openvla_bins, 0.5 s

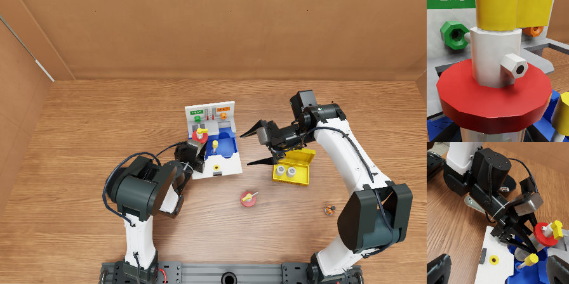R 98 20 746, -90 29 33, -24 -95 19, 76. L -45 4 922, 42 -75 51, 91 37 -20, 39. Camera 923, -1 -46 -89

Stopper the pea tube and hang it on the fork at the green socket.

128 128 128 128 128 128 204 127 123 132 128 128 128 77
